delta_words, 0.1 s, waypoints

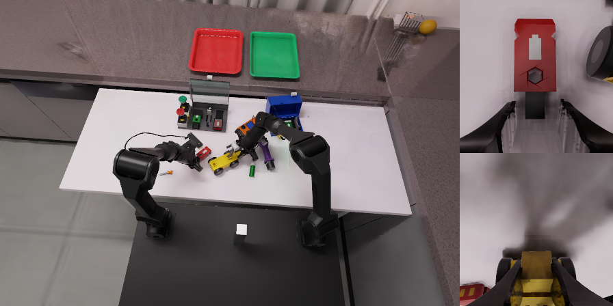R 62 962 485, -42 88 -22, 47 0 -88, 22. L -128 967 461, 30 91 30, 70 1 -71, 35. Camera 995, 2 89 46, 100 -2 0

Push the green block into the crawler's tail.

R left 1 near 1 tipaway 1 close 22 L left 6 up 33 away 14 ccw 5 open 1
